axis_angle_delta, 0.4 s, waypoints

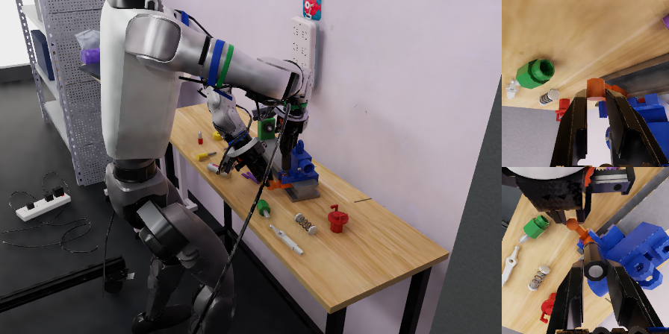R 287 -30 119, -8 8 -99, 69 72 1, 20. L 244 -25 45, 45 -40 -80, 66 75 0, 17. Camera -87 -875 585, 28 83 -48, 95 -32 0

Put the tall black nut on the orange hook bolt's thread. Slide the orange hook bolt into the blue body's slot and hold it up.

right position: 0.0 0.0 -0.4; rotation: 0.68 0.57 -0.47 0.4; gripper: 0.0
left position: 0.0 0.0 0.0; rotation: 0.25 -0.96 0.13 0.3; gripper: 0.0
